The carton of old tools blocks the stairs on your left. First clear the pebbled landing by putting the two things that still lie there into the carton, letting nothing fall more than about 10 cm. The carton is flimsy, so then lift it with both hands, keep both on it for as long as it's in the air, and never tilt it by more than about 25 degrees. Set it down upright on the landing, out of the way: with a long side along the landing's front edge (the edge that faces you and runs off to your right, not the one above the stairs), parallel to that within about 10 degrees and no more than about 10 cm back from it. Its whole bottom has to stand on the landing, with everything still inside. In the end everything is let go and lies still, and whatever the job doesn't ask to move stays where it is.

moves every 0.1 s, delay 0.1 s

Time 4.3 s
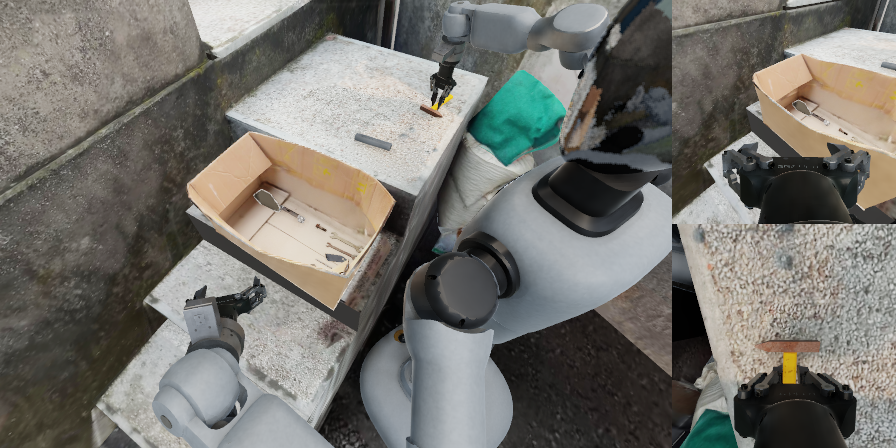C555 R590690512500600500428500570020e638594440 L440660326481558579598503522101e525630211

R500502499500500500481e496497500
R501502499500500499481
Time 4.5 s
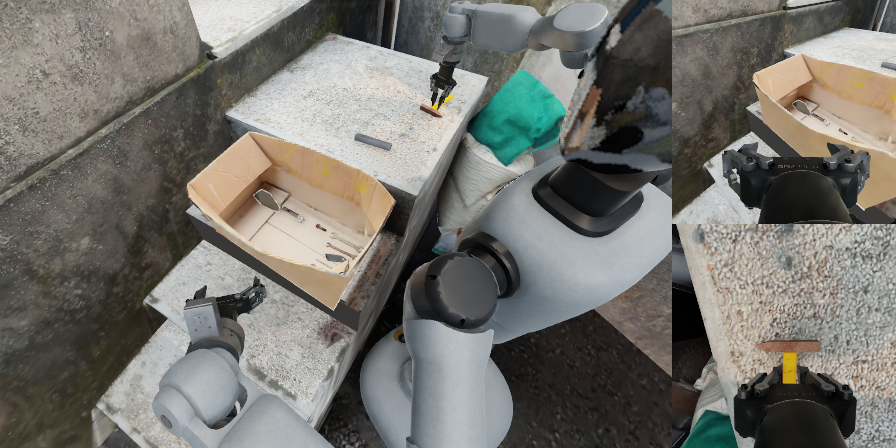C555 R590690512499600500429499570020e638593440 L440660326481558579598503522101e525630211

R501502499
R501502499
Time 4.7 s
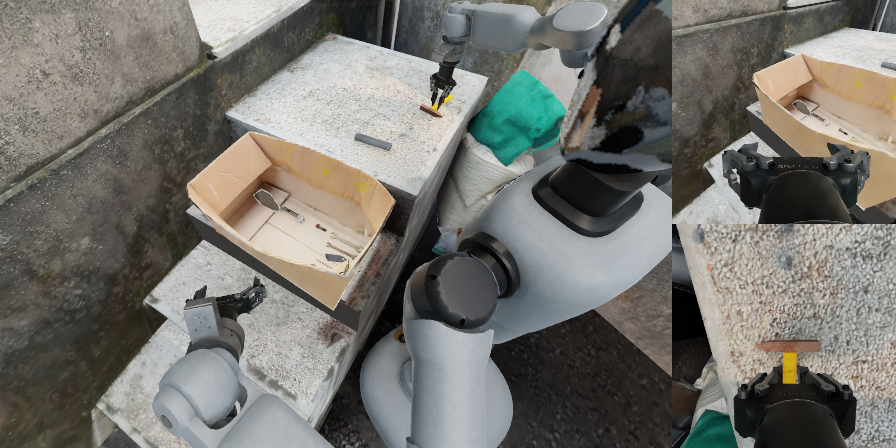C555 R590690512500600500429500570020e638592440 L440660326481558579598503522101e525630211

R501502499
R501502499
R501502499
R501502499
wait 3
R500498499
R500494499
R492486492499500501490
R482478488499501502490
